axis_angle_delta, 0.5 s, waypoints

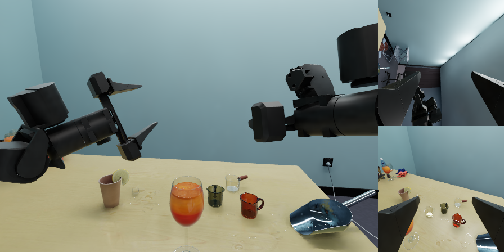R 246 -183 336, 87 44 -23, 45 -89 0, 86. L 274 87 362, 64 -71 30, -3 36 93, 86. Camera -176 -57 413, 97 10 -20, 10 -100 0

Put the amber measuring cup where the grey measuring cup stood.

right position: 0.8 0.2 -0.5; rotation: 0.15 0.87 -0.48 2.9; gripper: 8.6
left position: -9.0 4.8 0.6; rotation: -0.86 0.08 -0.50 27.4; gripper: 8.6
